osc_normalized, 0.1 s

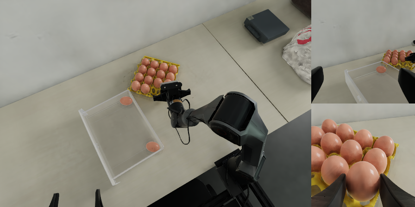R 429 -232 66, 86 -28 -43, -30 -95 2, 42. L 167 205 247, 92 -39 -2, -39 -91 -11, 99. Camera 117 -13 755, 35 -17 -92, -46 -89 -1

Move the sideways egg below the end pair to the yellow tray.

[0.000, 0.001, 0.004, 0.000, 0.000, 0.000, 0.26, 0.000, 0.000, 0.000, 0.000, 0.000, 0.000, -1.00]
